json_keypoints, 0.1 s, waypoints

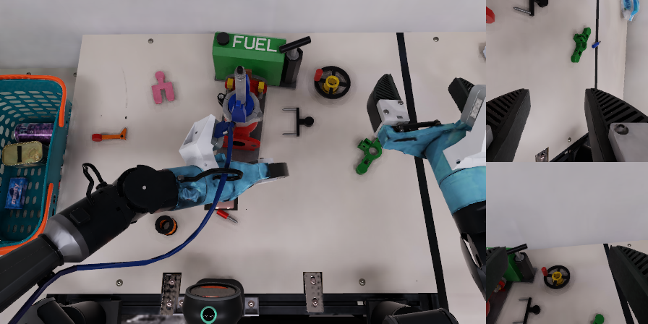R 340 -262 284, 95 4 -31, 1 -99 -10, 93. L 250 -55 144, 28 -73 -62, -1 -65 76, 52. Camera 106 -15 709, 28 1 -96, 0 -100 -1
{"right": {"points": [226.0, -267.0, 320.9, 339.5, -205.7, 289.8, 340.8, -318.5, 278.5]}, "left": {"points": [216.6, 32.5, 218.3, 249.4, -78.7, 170.9, 250.4, -32.1, 116.6]}}

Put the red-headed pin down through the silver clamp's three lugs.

{"right": {"points": [203.3, -277.6, 307.6, 319.3, -225.4, 269.4, 305.5, -335.7, 245.7]}, "left": {"points": [218.0, 31.9, 210.5, 243.9, -77.3, 154.6, 231.7, -28.8, 101.6]}}
